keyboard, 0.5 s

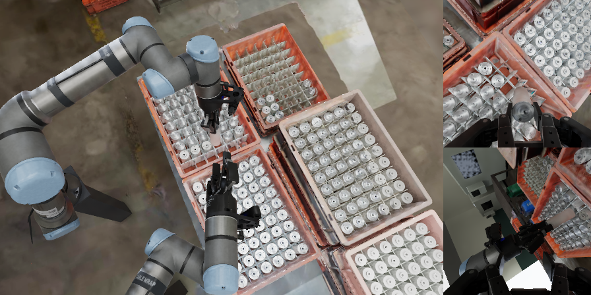R 0 803 219, 0 28 96, -44 86 -25, 62. L -23 937 370, 7 96 -28, -29 -25 -92, 35. Camera 1265, 0 95 30, 100 0 0

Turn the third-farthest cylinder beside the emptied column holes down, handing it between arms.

R> f2 x1 L> d4 f10 s2 i8 j2 x35
